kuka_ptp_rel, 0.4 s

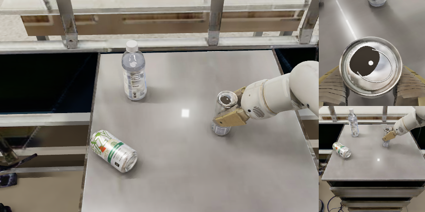R joints -8 30 26 57 21 67 -52, 661 -105 73, 34 63 -69, 88 -47 0, 59. Camera 122 90 771, 63 -4 -78, -6 -100 0

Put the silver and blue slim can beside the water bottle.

PTP_REL {A1 3.04, A2 -3.68, A3 -1.78, A4 -0.07, A5 -2.07, A6 -0.68, A7 8.68}
GRIP(51.8)
